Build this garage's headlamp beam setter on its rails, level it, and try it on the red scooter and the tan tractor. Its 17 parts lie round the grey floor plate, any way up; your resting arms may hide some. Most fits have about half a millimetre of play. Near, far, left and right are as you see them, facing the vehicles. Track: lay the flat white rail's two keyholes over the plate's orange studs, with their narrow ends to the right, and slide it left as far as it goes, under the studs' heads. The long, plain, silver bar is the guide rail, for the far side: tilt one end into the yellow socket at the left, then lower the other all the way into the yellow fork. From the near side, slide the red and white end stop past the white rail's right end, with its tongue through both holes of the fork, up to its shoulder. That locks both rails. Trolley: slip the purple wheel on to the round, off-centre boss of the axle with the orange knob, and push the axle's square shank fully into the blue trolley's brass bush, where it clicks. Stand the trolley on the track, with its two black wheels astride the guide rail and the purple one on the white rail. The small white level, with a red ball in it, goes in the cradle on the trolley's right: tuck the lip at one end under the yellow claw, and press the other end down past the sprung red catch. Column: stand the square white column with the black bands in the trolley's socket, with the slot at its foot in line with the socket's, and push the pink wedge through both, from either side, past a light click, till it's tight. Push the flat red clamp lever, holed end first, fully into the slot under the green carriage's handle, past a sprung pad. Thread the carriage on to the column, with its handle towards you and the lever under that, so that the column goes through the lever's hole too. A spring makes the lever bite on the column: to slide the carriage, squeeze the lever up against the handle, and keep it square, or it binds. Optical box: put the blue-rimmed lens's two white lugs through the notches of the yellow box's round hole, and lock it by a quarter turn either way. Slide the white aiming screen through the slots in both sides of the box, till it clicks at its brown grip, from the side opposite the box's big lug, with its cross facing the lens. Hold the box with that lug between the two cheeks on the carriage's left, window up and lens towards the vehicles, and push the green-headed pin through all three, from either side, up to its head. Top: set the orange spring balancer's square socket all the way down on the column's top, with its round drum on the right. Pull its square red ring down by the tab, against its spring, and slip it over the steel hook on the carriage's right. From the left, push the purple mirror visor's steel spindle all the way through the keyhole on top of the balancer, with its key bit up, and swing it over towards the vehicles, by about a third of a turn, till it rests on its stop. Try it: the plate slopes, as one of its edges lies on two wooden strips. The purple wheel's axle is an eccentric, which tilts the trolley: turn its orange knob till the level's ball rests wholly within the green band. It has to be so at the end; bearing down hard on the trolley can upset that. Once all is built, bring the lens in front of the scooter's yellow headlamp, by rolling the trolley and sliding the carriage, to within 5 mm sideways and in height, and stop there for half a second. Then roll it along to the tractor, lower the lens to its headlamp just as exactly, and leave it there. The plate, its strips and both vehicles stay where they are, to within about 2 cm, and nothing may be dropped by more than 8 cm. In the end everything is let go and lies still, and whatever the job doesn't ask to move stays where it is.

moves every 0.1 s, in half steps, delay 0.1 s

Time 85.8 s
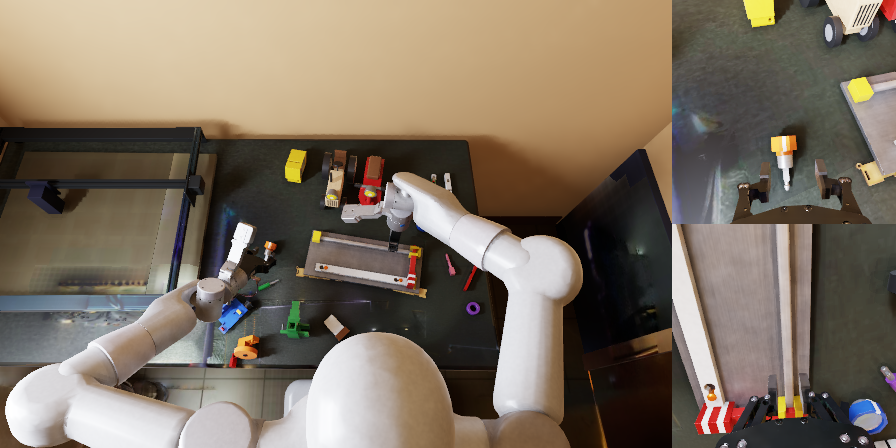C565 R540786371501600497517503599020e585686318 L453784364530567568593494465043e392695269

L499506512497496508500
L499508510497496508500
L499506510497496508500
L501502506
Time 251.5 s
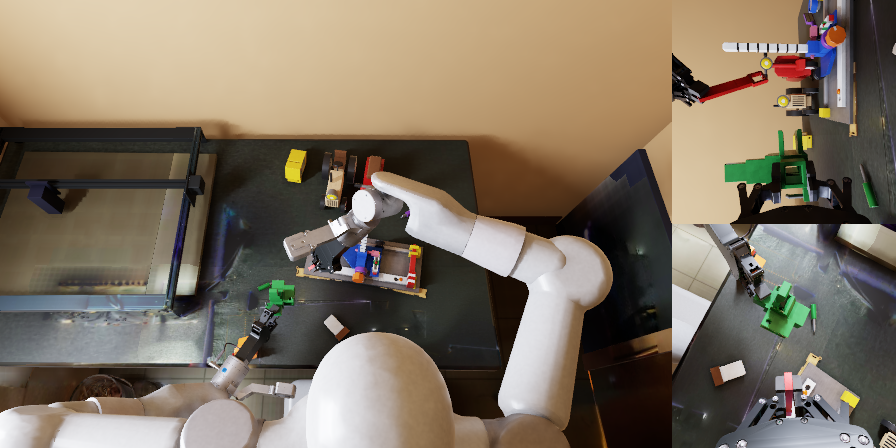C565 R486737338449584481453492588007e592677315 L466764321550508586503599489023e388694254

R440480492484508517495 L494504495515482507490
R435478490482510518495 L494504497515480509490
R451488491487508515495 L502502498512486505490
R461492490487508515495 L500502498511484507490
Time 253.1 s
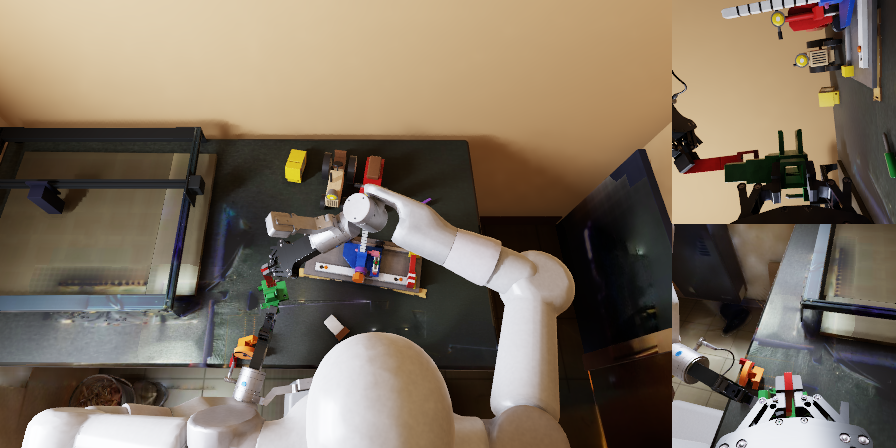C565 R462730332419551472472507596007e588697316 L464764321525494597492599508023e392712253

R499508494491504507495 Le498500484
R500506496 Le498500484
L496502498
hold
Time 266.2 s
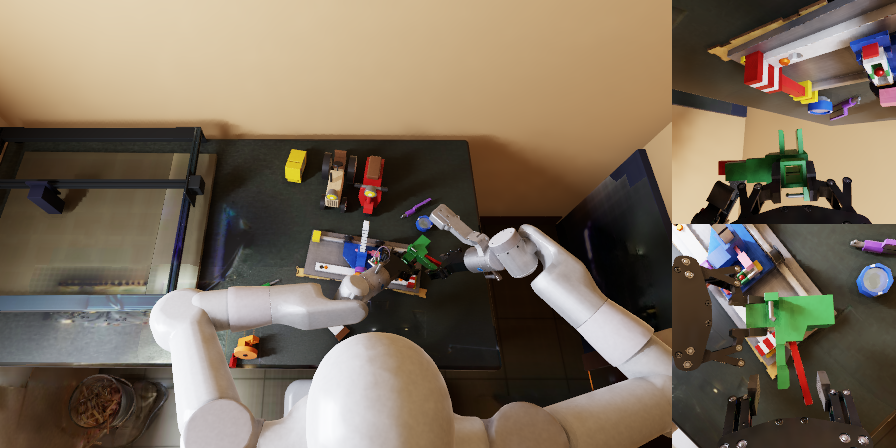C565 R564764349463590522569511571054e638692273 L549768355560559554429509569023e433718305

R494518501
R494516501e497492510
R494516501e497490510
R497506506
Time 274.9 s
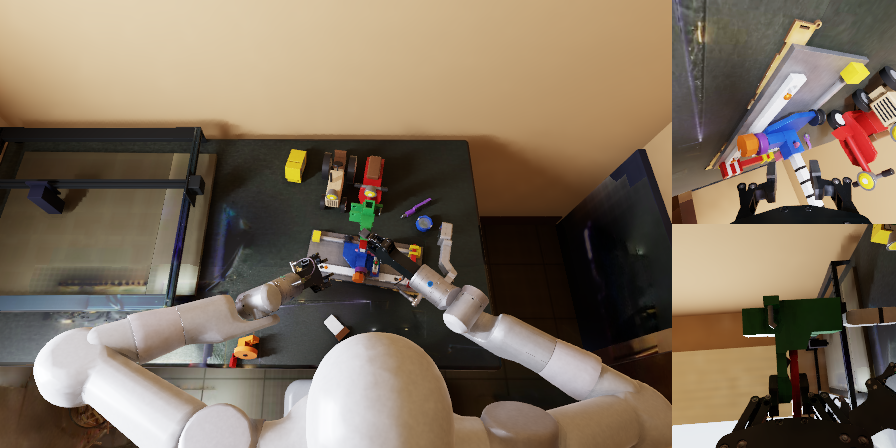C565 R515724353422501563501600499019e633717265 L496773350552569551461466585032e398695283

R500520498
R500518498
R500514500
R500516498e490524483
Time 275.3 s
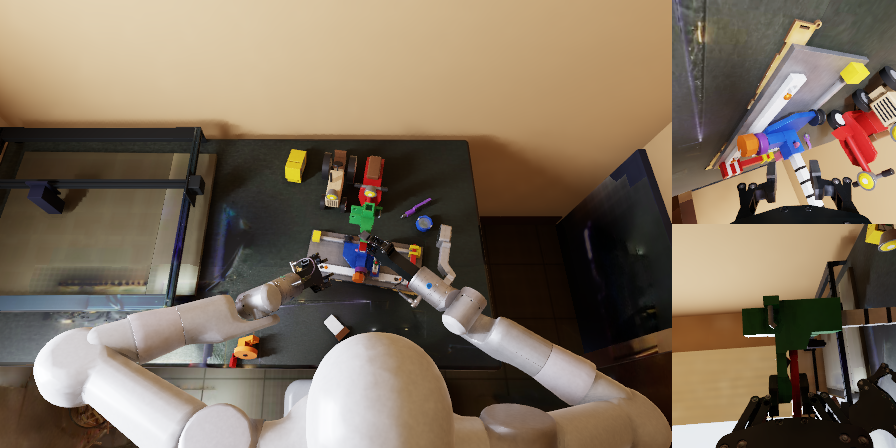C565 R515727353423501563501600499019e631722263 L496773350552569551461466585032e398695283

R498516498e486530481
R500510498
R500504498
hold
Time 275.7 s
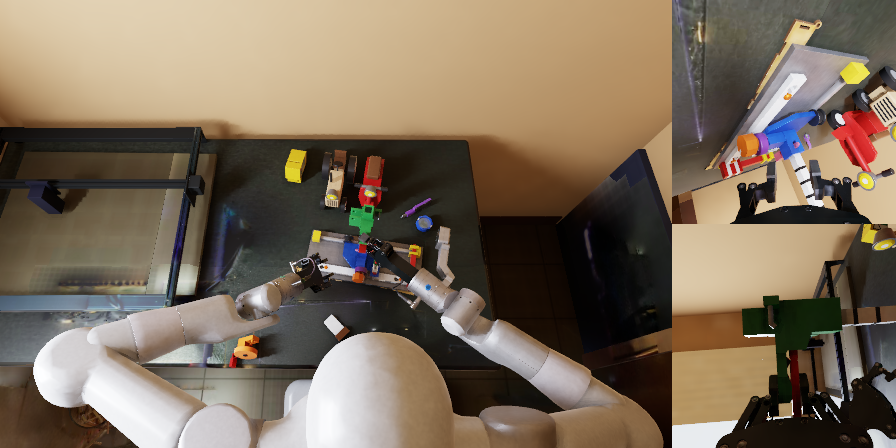C565 R515730352423502563501600498019e630725261 L496773350552569551461466585032e398695283

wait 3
R500508500
R500514500500498498490
R500518498
R500516498e488522483
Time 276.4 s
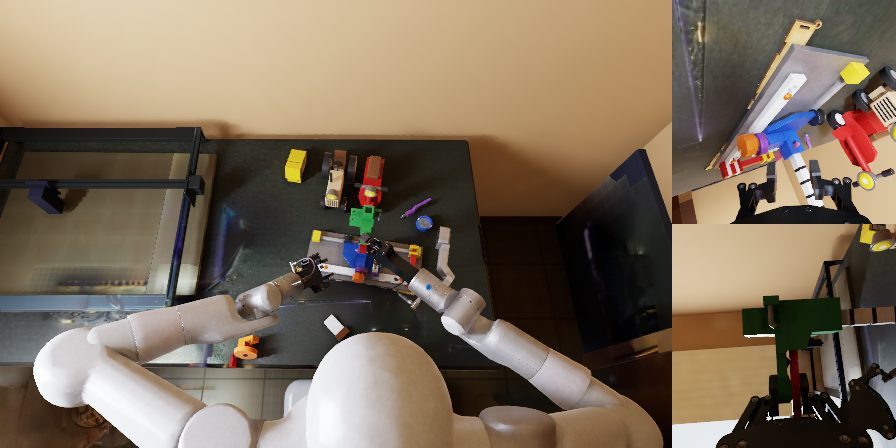C565 R515731353422502563501600499019e630725260 L496773350552569551461466585032e398695283

R500518498e486528481
R500518500
R498514498
R500506500
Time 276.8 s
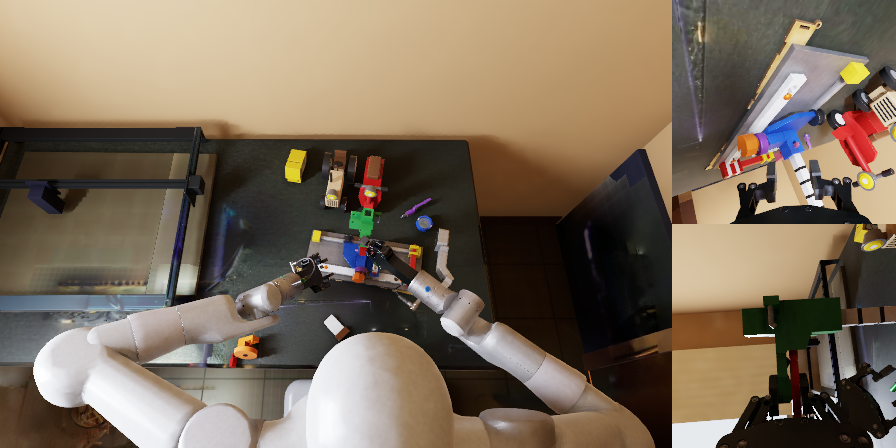C565 R516734352422502563502600499019e628729258 L496773350552569551461466585032e398695283

R500502498e495508493
R498502498e495508493
hold
hold
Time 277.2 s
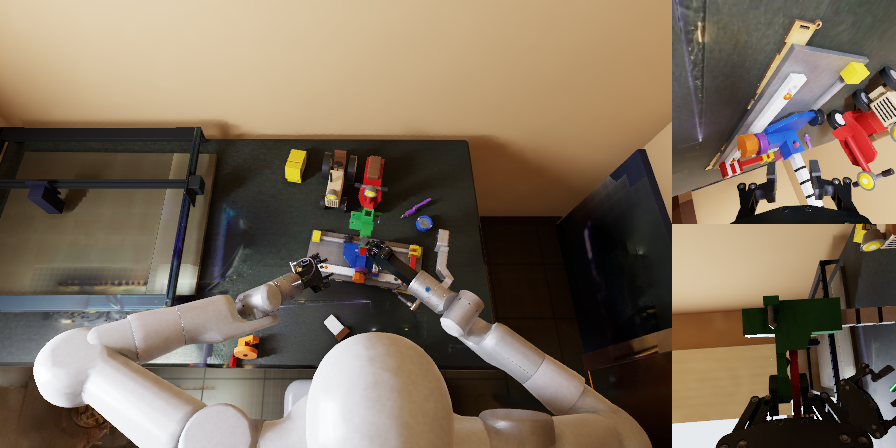C565 R516734352422502563501600498019e627730257 L496773350552569551461466585032e398695283

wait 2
R500508500
R500514500
R500516498
R500518498500498500490
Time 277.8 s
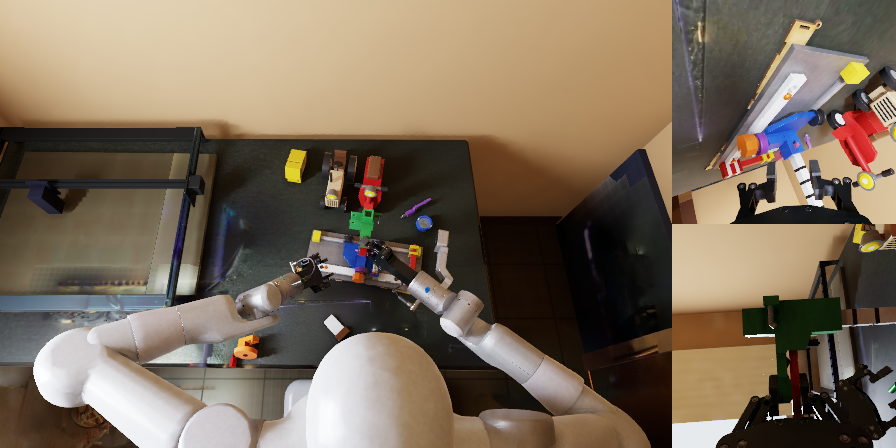C565 R516735352422502563501600499019e627730257 L496773350552569551461466585032e398695283

R500520498e487518485
R502518500e486522483
R502512500
R502506500
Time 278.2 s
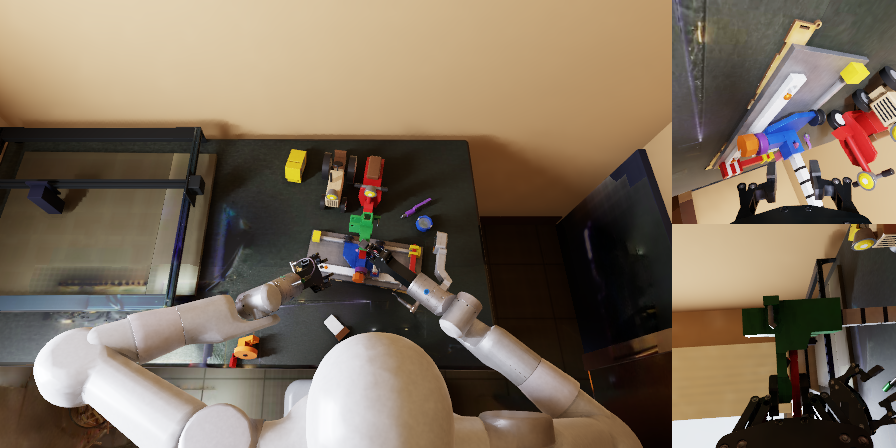C565 R516738352421502562501600499019e625732255 L496773350552569551461466585032e398695283

hold
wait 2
R500510500
R500516500
R502518500500498500490
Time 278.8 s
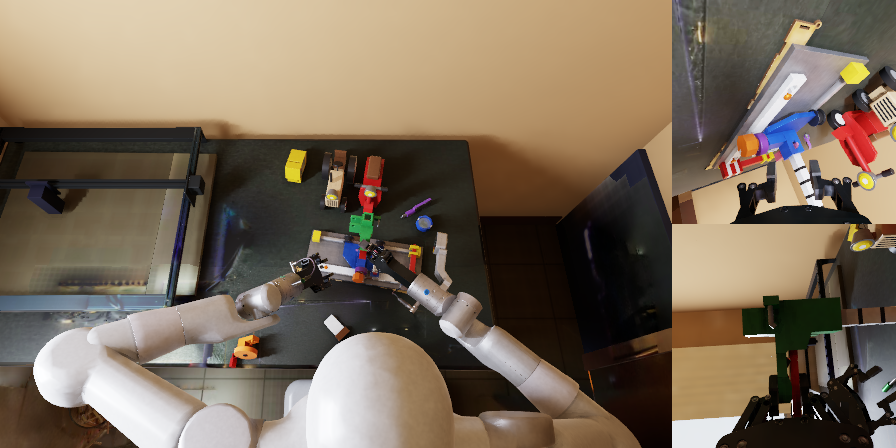C565 R516739352422501562501600499019e625733254 L496773350552569551461466585032e398695283

R502518498
R500516498e489514489
R500518498e487516487
R500514500
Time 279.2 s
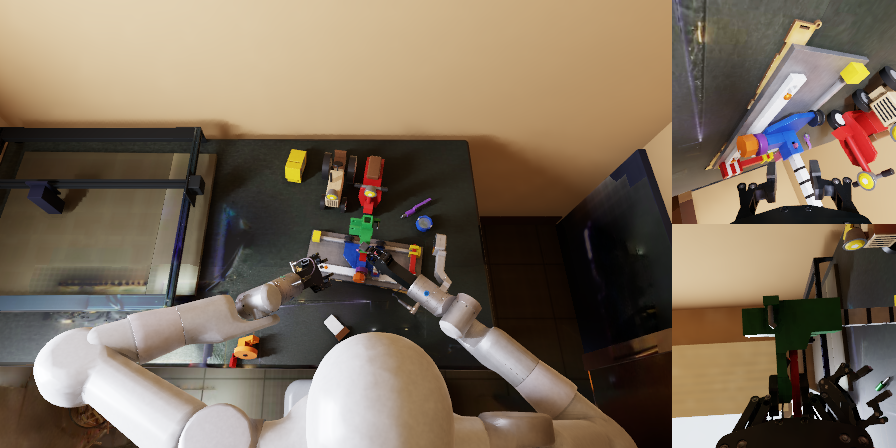C565 R516742352421501561501600500019e624734253 L496773350552569551461466585032e398695283

R500506500
hold
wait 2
R500516500
R500530500
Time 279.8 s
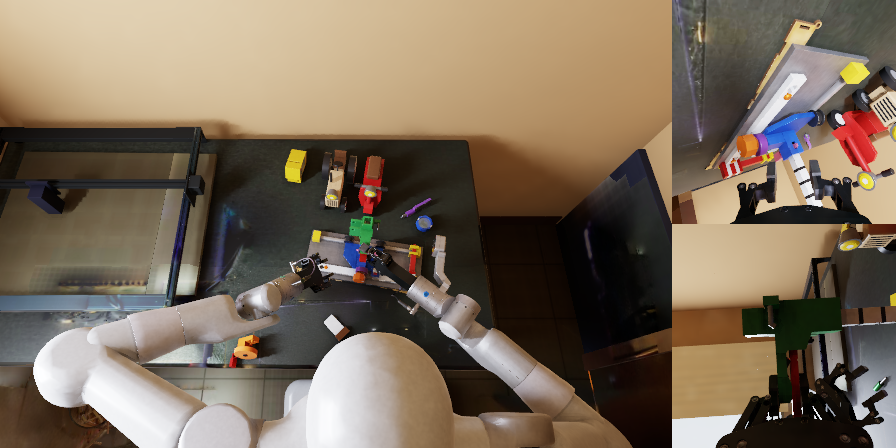C565 R516744352421501561501600500019e623735252 L496773350552569551461466585032e398695283

R500540498
R500540498
R500540500
R500538500
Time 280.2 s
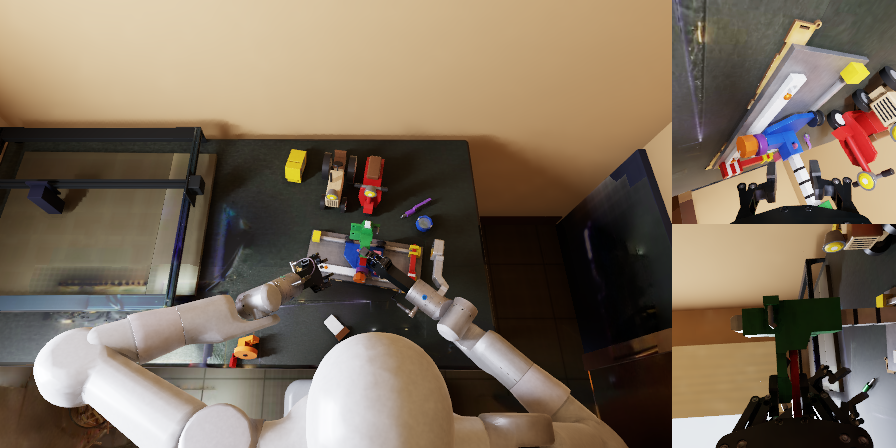C565 R516751352421501561501600500019e622737252 L496773350552569551461466585032e398695283

R498534500
R498530500
R498524500
R500512498
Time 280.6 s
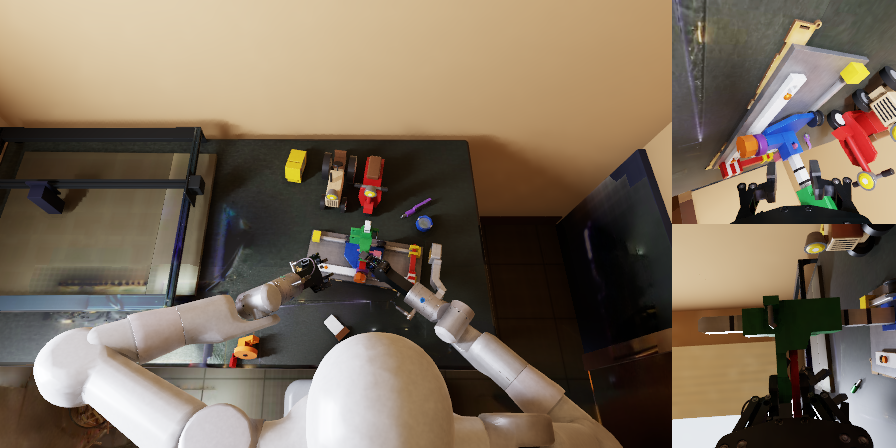C565 R517757352421501561501600499019e620738252 L496773350552569551461466585032e398695283

R500510498
R498512500e490510495
R498516500e488510495
R500514500
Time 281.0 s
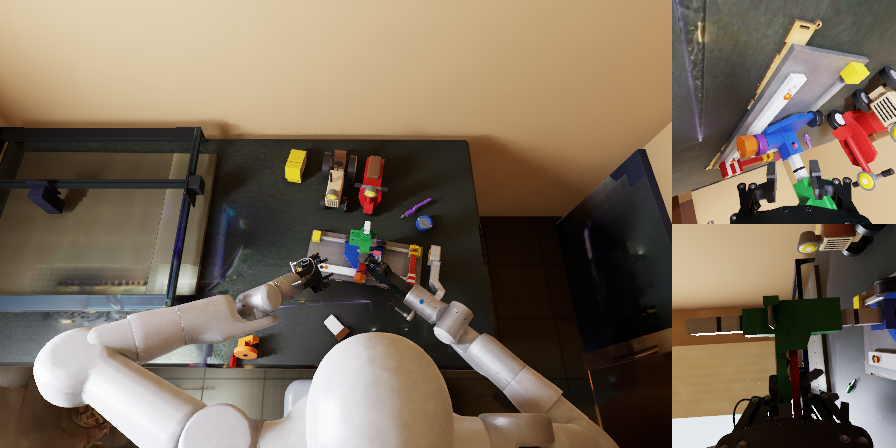C565 R516760352421502561502600499019e619739251 L496773350552569551461466585032e398695283

R500514500
R498508500
hold
hold
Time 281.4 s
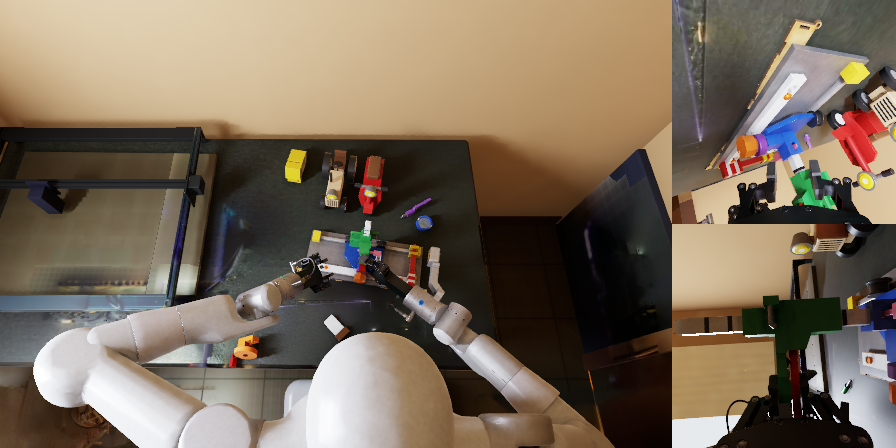C565 R517762352421502561501600499019e618740251 L496773350552569551461466585032e398695283

hold
R498500500500498500533
R500500500500498500533
R500498500500500500528
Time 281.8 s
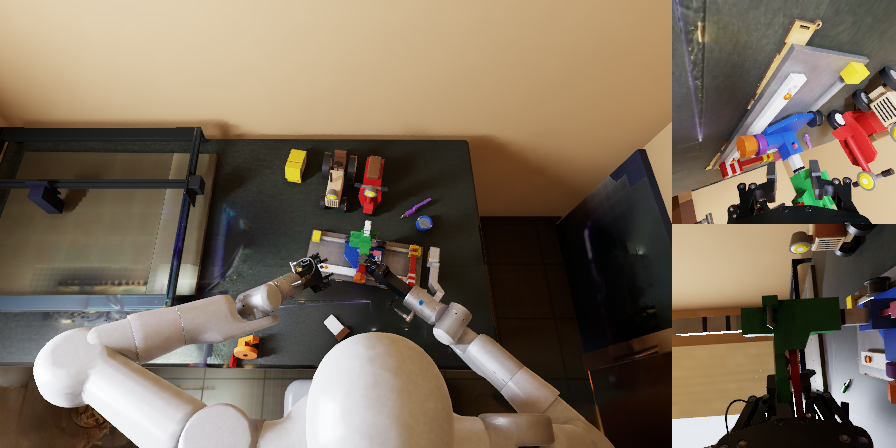C565 R517763352421502561501600499032e618740251 L496773350552569551461466585032e398695283

R500498500500500500509
hold
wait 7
R524498482 L480502498489498507494
R548498464 L458506496479496514494
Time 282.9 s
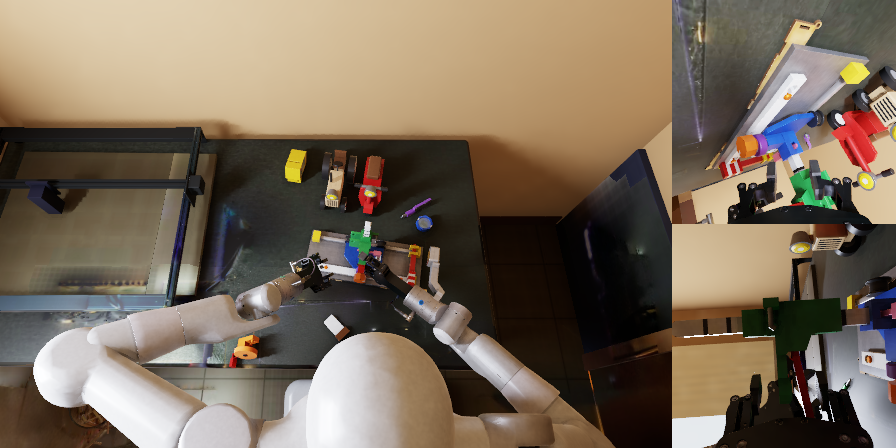C565 R517762352421501561501600499050e619740251 L495774350551570550461467586031e398695283

R545504466 L461500504485496513495
R522506482 L451496507483496512500
R505502494 L436500500474496516500
L451494507487496511500
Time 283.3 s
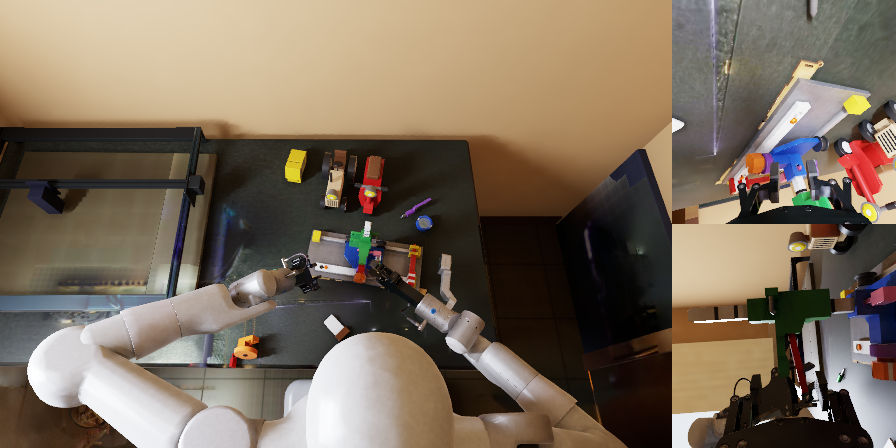C565 R523762347420502561502600499050e624735247 L486775348543582538462478590026e398691283

L451494505487496511500
L436500498478496516500
L443498507485496513500
L443498505483496512500
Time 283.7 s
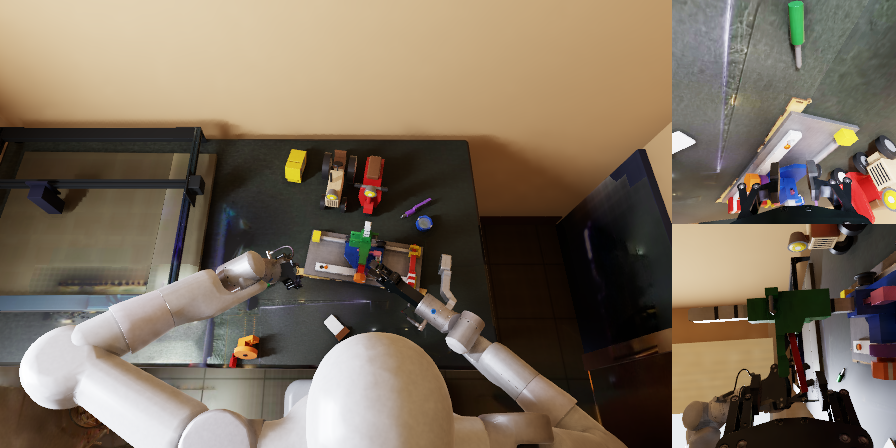C565 R523762347421502561502600499050e624735247 L475775349534590528462486591026e397687282

L432504496476496516500
L447500505485496513500
L450506501483496512500
L444512497476496516500
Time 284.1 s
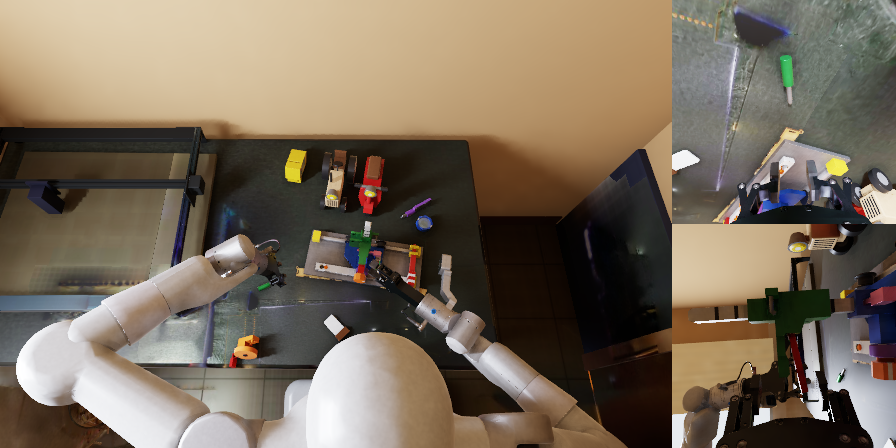C565 R523762347421502561501600499050e624735247 L464775348525595516461495592026e398684284

L458508502485496513500
L470512501485496511500
L470518495481496512500
L470518499483498512500
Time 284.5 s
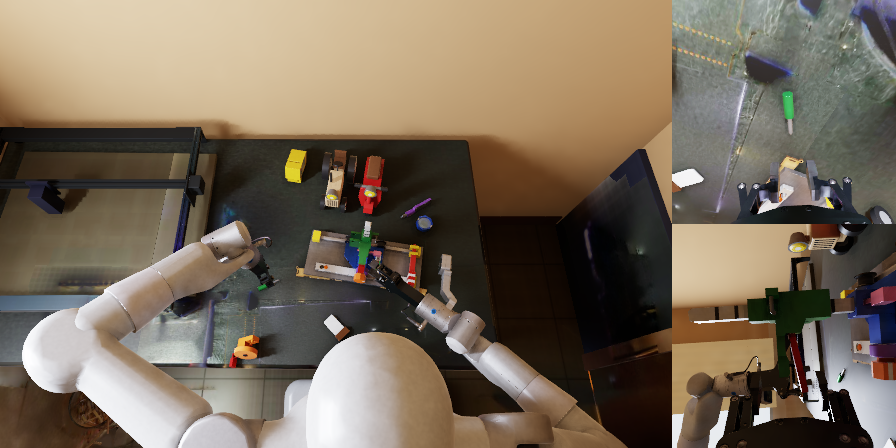C565 R523762347421502561501600499050e624735247 L456778347517599503458504591026e401682288

L480512500489498507500
L488514499491498507500
L492516497491498507500e522484524
L496516496491500505500e522484524
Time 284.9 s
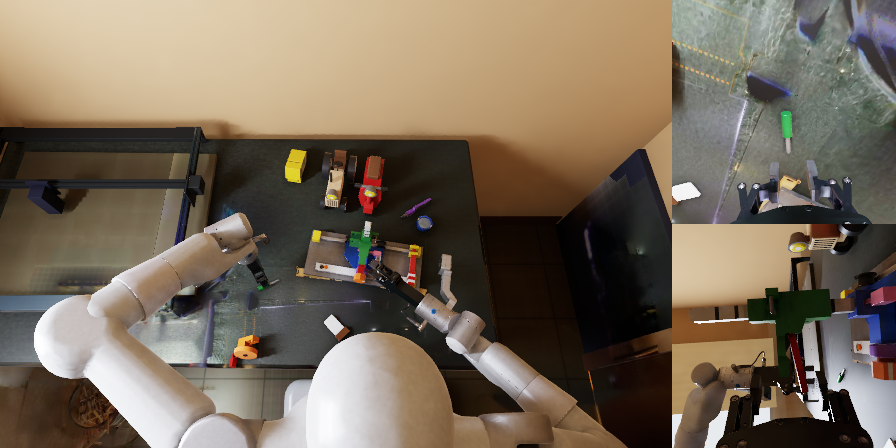C565 R523762347421502561501600499050e624735247 L453781347511599495457509590026e405681293

L492512499493500505500
L494512499493500505500
L496514498493498505500
L495514493493498505500
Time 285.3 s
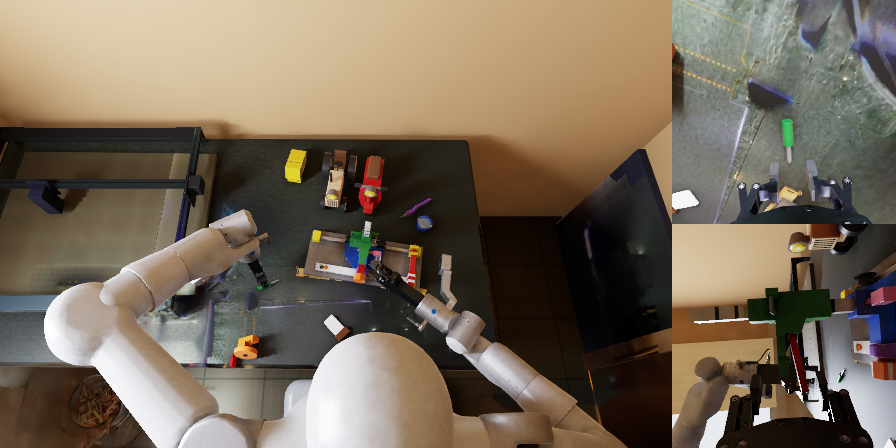C565 R523762347421502561501600499050e624735247 L452783347508599491456512589026e409679297

L497510494494500503500
L498506496e507494507
L498504498
hold
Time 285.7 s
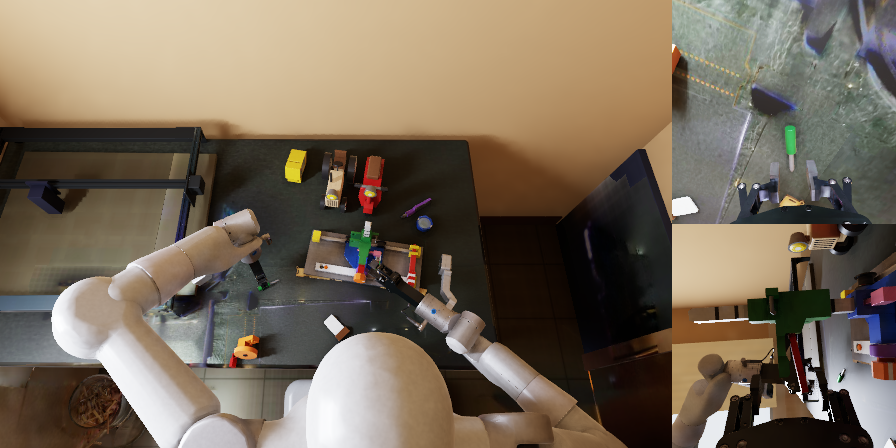C565 R523762347421502561501600499050e624735247 L451785346506599487456514588026e411679299

hold
hold
L502520498
L502538496
L505544490
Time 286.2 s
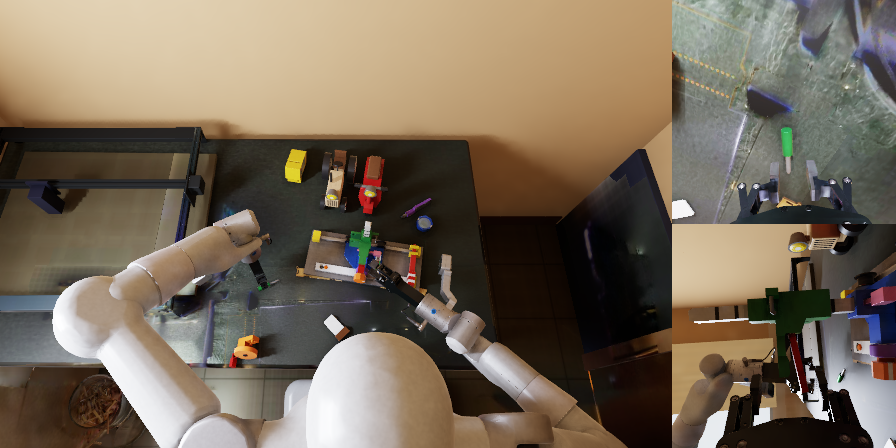C565 R523762347421502561501600499050e624735247 L451787347505599488455513589026e411680299

L505534492
L505526492
L505522494
L505518494
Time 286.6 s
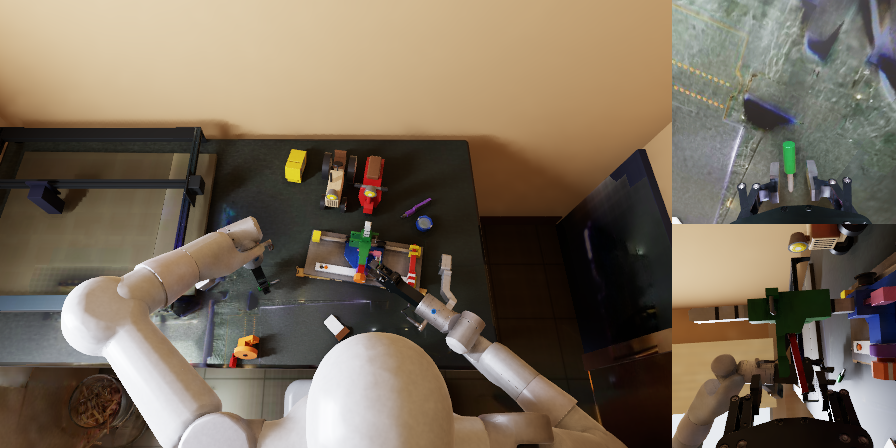C565 R523762347421502561501600499050e624735247 L451793346505599488455513589026e412684300

L502514496
L502514496
L502514496
L504510496
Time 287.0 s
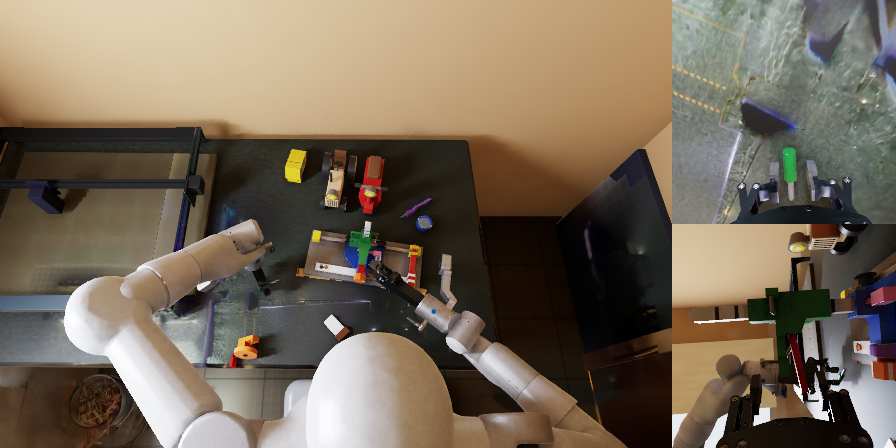C565 R523762347421502561501600499050e624735247 L451796345505599488455513589026e412685301

L504506498
L504506498
L502506498500502498474
L502508496500502498474
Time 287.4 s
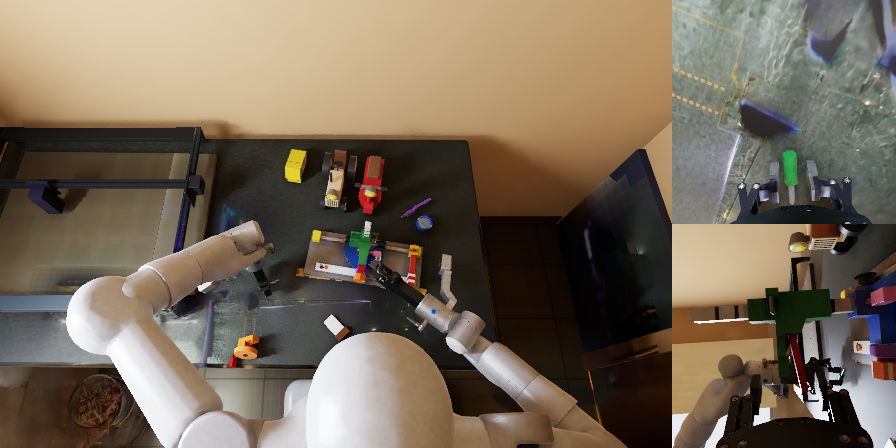C565 R523762347421502561501600499050e624735247 L452797345506599488456513589021e412686301

L500506496500500500484
L500504496500500500490
L498504496500500500490
L498504496498500500490
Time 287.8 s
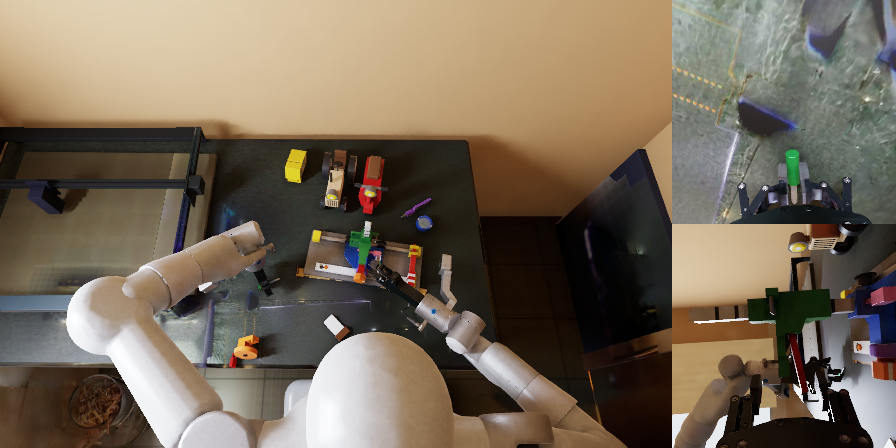C565 R523762347421502561501600499050e624735247 L452797346506599489456513589011e412686301

L498504496
L498504496
L498504496
L498504496
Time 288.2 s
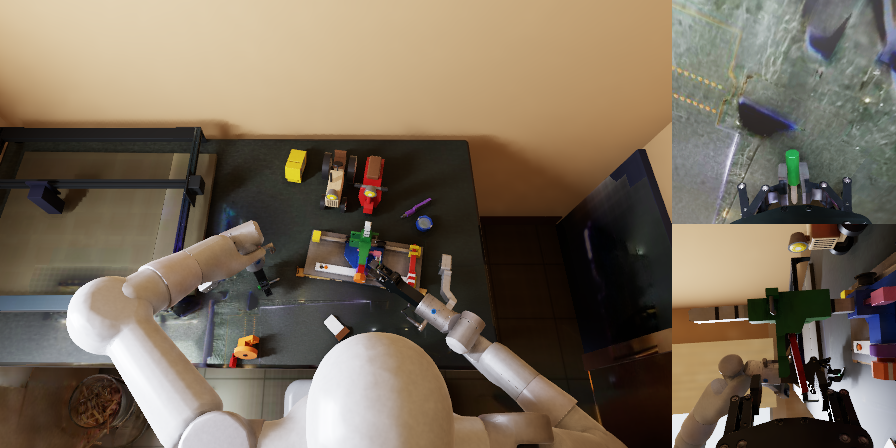C565 R523762347421502561501600499050e624735247 L452797345506599488456513589011e412685301

L500504496
L500504496
L500504496
L500504496
L500504496
L500504496
L500504496
L500468496
L500434496
L500444504
L501476508
L500496500
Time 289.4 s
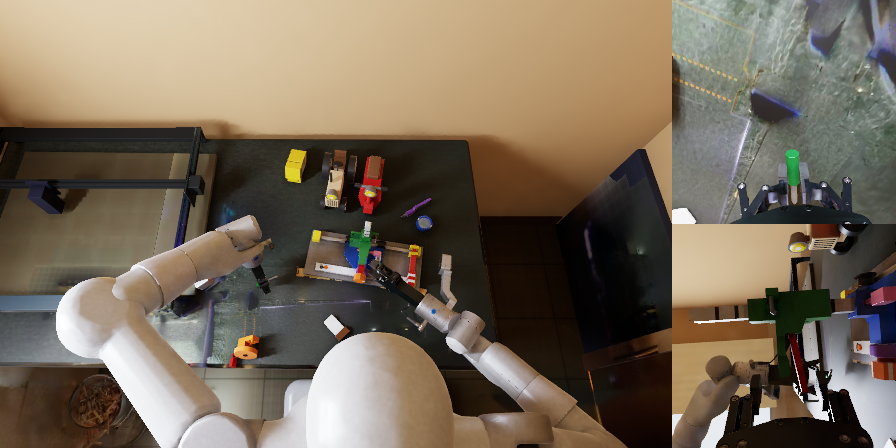C565 R523762347421502561501600499050e624735247 L452789345506599488456514589011e411682299

hold
L500496500
L500496502
L502496502
L502496502
L502496502
L500496502
L500496502
L502496502
L502496502
R527492511505498492500 L514492499502486500490
R554484519510496483500 L526488498502474500490
R558484524510496483500 L531490495500478498490
R540482540508500481500 L531490493500478498490
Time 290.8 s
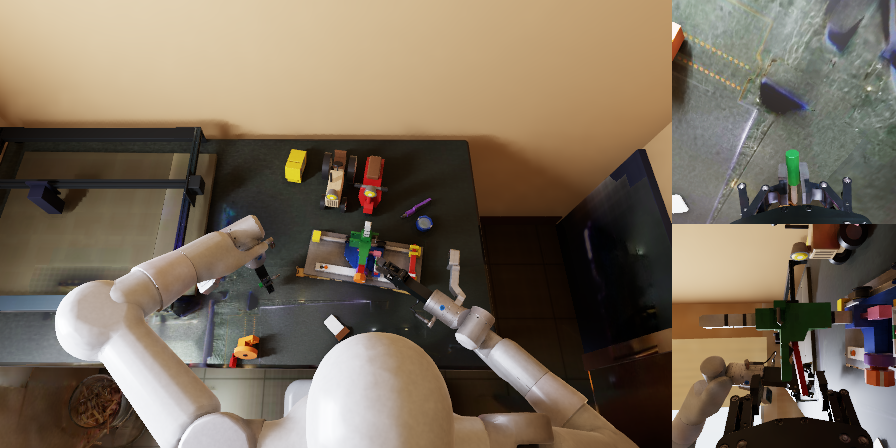C565 R529761349420505559508600503050e627731248 L455788345507599489446513583011e410683298

R533480559506502478500 L535488493500474500490e502504502
R528474563506504480500 L535490493500476500490e506498505
R529476559504508478500 L539486496500474500490
R529478555502510474500 L551482493500466498490
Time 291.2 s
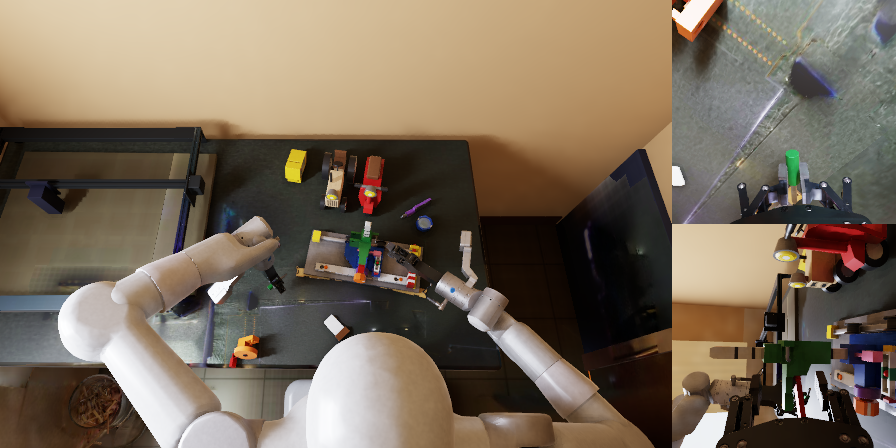C565 R535758358422515561522597505050e629728252 L461786343509599491432513572011e410685299

R519478536503506484500 L559484490500464498490
R507484515 L559484488500462500490e524464520
R500496502 L563484490502462500490e534446527
R500500502 L555480495504464504490
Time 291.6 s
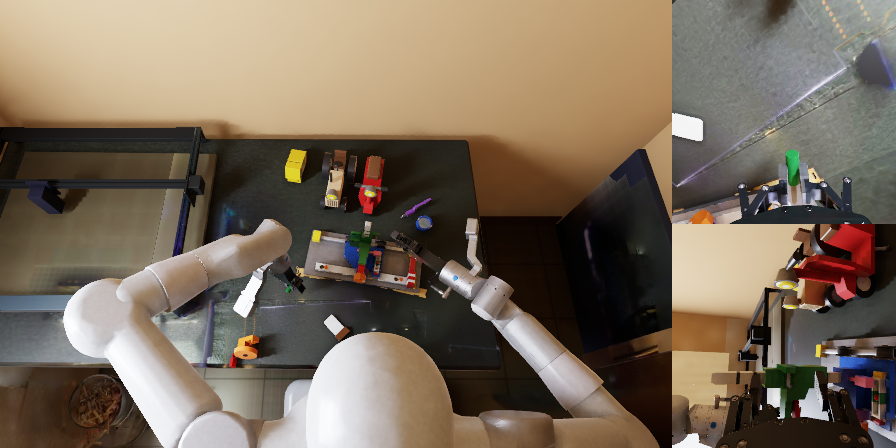C565 R538755364426521564531595505050e630726255 L473784341513599493414515550011e412685301

L559482493502466502490
L561484492500466500490
L561488492500464500490
L563488490502464502490
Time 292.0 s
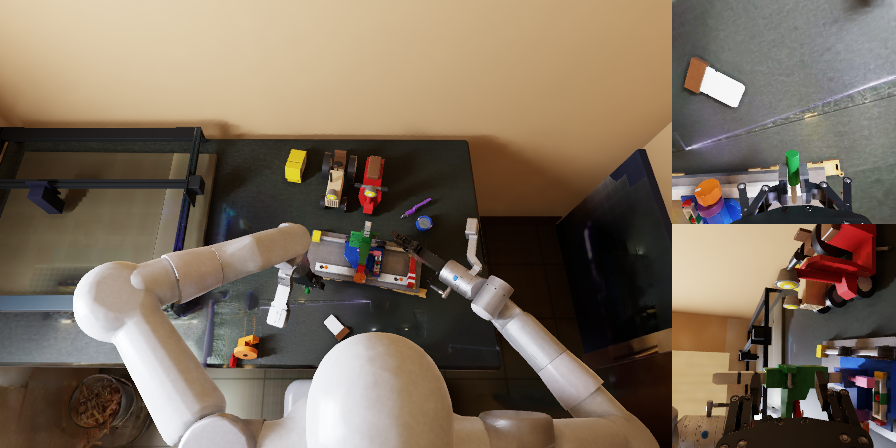C565 R538755364426521564531595505050e630726255 L485781339513599497404514524010e419679305

L565490488502464500490
L565490490502466498490e526516519
L561494490500464500490e526520519
L566498484498464498490
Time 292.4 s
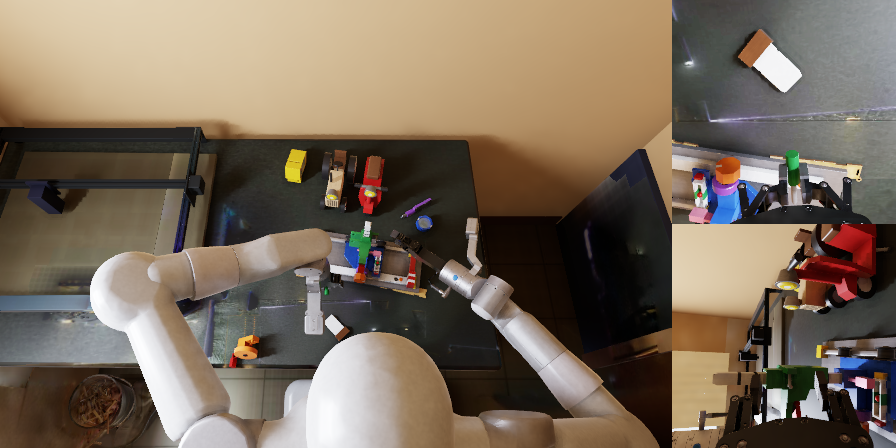C565 R538755364426521564531595506050e630726255 L497779338512599502401512497011e425679309

L564500486500466498490
L557502487500464500490
L555504487500464500490
L553506487500464500490
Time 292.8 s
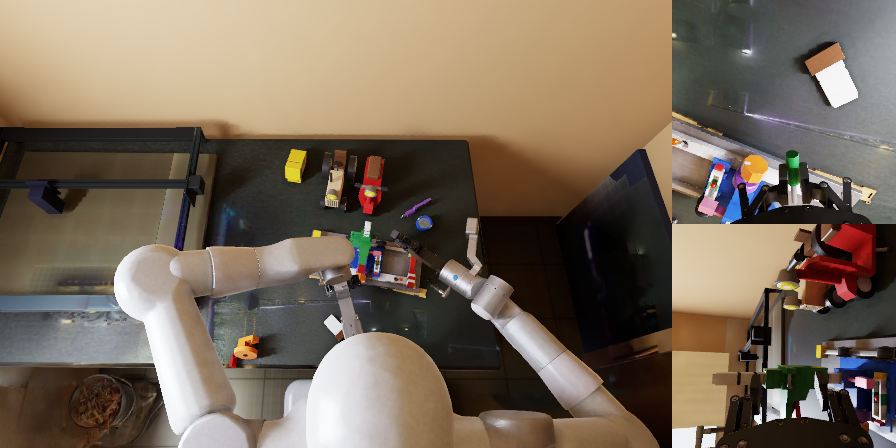C565 R538755364426521564531595505050e630726255 L508780336512599505405513470011e432682313

L547510490500464498490
L545514490500464498490
L539518492498462500490
L537522491498462500490
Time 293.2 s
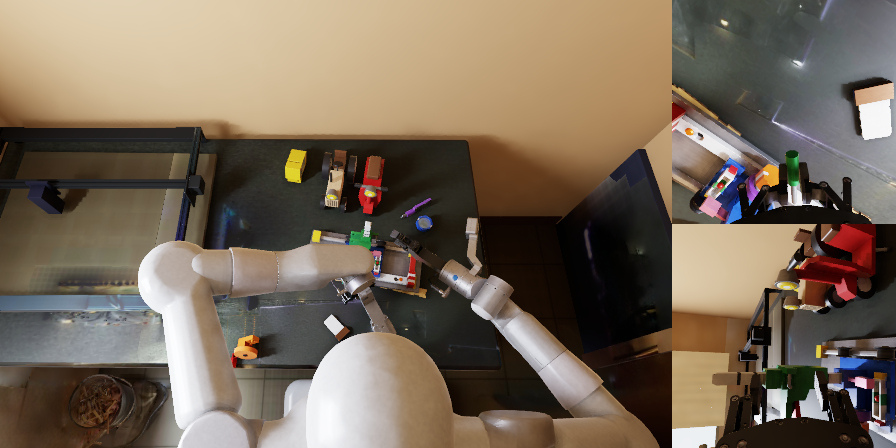C565 R538755364426521564531595505050e630726255 L517782334510599509417513445010e439687315

L531526495500462498490
L525528492500464498490
L517532494500464498490
L513532495500468500490
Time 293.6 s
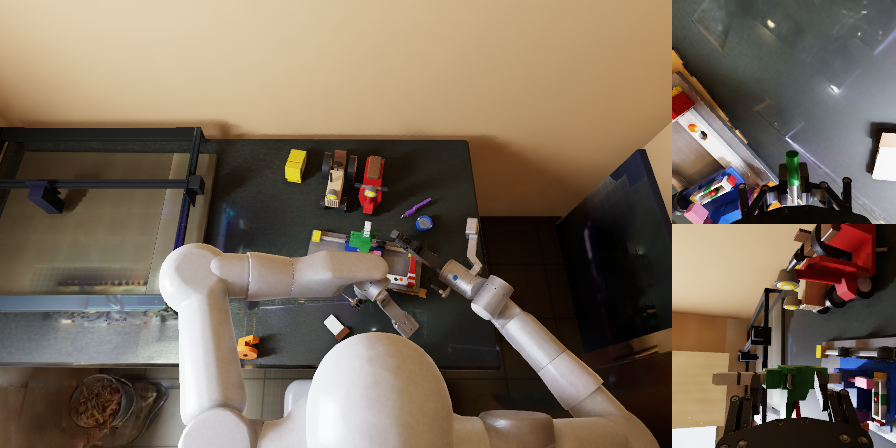C565 R538755364426521564531595505050e630726255 L522787334507599512435514425010e445694316

L509526495498478500490
L506520497498490498490
L502516500
L502514500
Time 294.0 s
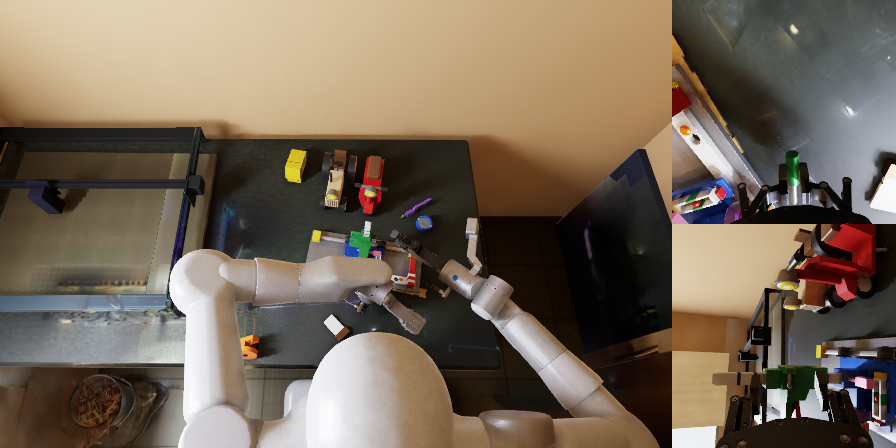C565 R538755364426521564531595505050e630726255 L523793333506599512446513417010e447700316

L502508500
L502510500
L502512500
L500514498
